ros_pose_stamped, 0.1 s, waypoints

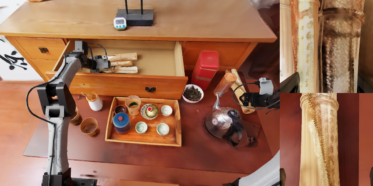R 449 -533 41, 62 1 -79, 4 -100 2, 96. L 627 281 50, 51 -38 -77, -85 -14 -50, 65. Camera 13 -1 698, 56 6 -83, 6 -100 -3
right_pose: {position: {x: 0.4487, y: -0.5330, z: 0.0413}, orientation: {x: 0.945, y: 0.022, z: 0.325, w: 0.003}}
right_gripper: {position: 0.0959}
left_pose: {position: {x: 0.6275, y: 0.2806, z: 0.0497}, orientation: {x: -0.674, y: 0.656, z: -0.338, w: 0.043}}
left_gripper: {position: 0.0653}

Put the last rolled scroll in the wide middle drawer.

right_pose: {position: {x: 0.4482, y: -0.5250, z: 0.0073}, orientation: {x: 0.953, y: 0.021, z: 0.300, w: -0.011}}
right_gripper: {position: 0.0969}
left_pose: {position: {x: 0.6293, y: 0.2818, z: 0.0538}, orientation: {x: -0.673, y: 0.655, z: -0.341, w: 0.042}}
left_gripper: {position: 0.0651}
